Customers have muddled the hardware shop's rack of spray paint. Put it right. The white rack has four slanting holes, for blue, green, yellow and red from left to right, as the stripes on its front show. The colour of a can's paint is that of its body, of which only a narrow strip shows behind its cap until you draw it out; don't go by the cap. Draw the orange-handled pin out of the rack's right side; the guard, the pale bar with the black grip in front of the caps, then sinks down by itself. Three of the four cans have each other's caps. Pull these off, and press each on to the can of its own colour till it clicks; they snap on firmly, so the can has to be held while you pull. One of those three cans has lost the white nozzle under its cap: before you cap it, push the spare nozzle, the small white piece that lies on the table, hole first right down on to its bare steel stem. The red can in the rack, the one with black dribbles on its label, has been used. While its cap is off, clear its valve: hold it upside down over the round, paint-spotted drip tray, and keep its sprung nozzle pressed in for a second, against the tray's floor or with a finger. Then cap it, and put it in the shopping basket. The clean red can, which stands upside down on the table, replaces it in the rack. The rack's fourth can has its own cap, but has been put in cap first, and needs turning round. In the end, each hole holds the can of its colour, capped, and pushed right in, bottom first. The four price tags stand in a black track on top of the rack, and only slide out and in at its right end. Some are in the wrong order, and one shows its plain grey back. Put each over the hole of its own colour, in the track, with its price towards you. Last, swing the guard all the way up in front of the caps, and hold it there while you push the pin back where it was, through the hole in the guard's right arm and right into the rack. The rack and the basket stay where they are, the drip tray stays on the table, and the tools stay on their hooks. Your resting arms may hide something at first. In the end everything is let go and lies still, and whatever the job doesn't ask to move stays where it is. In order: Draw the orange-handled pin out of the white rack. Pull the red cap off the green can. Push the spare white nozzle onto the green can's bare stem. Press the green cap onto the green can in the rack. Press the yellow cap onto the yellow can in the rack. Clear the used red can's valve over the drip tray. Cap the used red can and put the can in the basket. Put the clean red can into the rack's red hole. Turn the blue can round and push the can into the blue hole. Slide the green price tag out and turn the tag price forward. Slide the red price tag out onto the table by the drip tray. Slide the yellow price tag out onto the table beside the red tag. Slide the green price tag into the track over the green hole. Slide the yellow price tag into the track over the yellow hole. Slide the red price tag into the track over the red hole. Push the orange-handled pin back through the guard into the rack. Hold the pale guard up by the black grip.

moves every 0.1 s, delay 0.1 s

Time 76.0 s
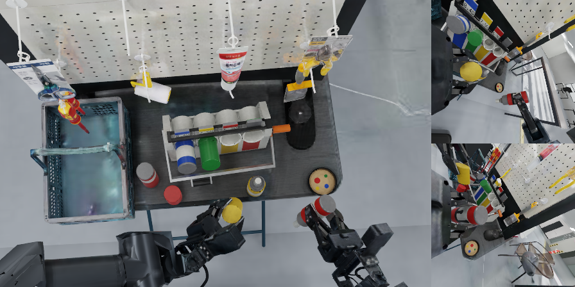C577 R563848295462539584584552514044e629795183 L515849293553560560554531422044e413778240

R517514504509504484490 L509509510486488500490e521511507
R515518506508505484490 L509510509486488500490e522511506
R512517507507505486490 L509509508487489500490
R510512507507504489490 L507507508490491500490
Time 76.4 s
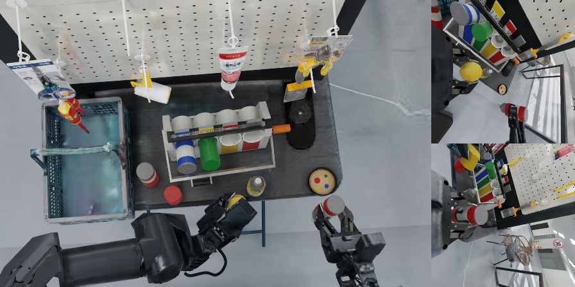C577 R571855297479535591596524513044e626800181 L519854297541574553568514428044e422781244

R508509506506503491490 L506505507492492500490
R504506503503502495490 L504503503495496500490
R503504502502502496490 L504501503496497499490
R505504503503502495490 L503502503495496500490
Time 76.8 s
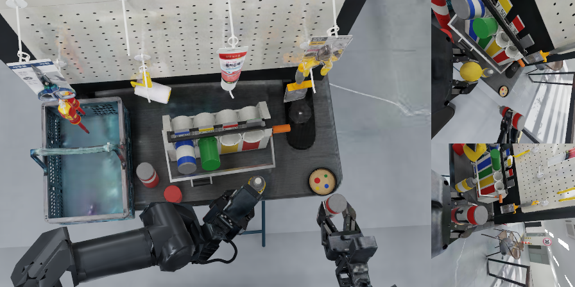C577 R574858298486531594599512511044e623804182 L520856299536579549574507433044e428782245

R505505503503501495490 L503503503496496500490
R504505503503501495490 L504502503496497500490
R504504503504502495490e492509498 L503503502495496500490
R504504503504502496490e491509498 L504502503496496500490
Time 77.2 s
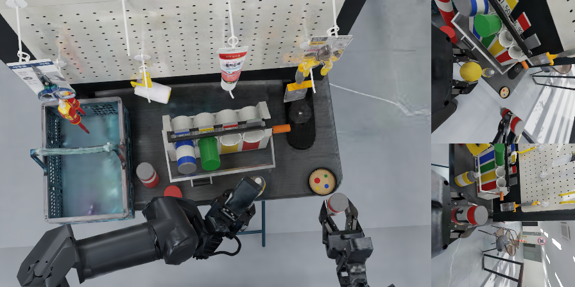C577 R576860300490528595599504510044e621806182 L520858299534583545578502437044e431783246

R503503501502502498490 L503501502497498500490
R502501500 L503499501
L502498501
L502497501
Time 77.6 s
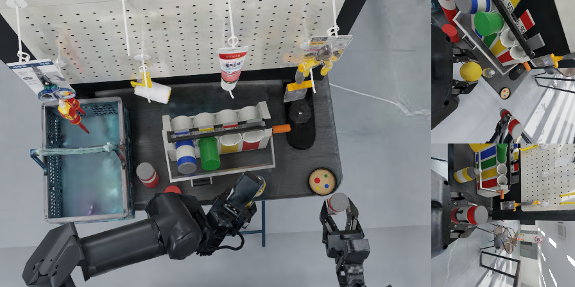C577 R577862300492526596600501508044e619808181 L521859300532585543580501439044e433783247

L502498500
L502498501
L502498501
L502498500
L502498500
L502498500
L502498500
L502498500
L502498500
L502498500
L501498500
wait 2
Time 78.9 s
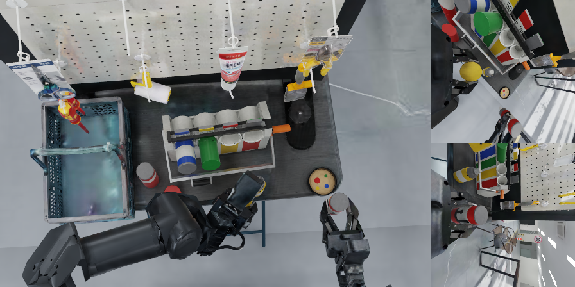C577 R577861300492526596600501508044e619808182 L521858300532584543579500439044e433783247

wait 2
R500502505 L503500504
R499504510 L506500508
R499509522 L513500516
R497512531 L518501523
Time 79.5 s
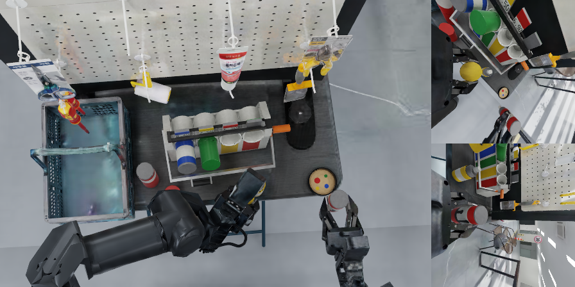C577 R577863303492526596600501508044e617809184 L523858302532585542580500439044e436782248

R497511537 L519502524
R496510538 L517503523501500500490
R497507526 L510504515
R498510517 L505510508
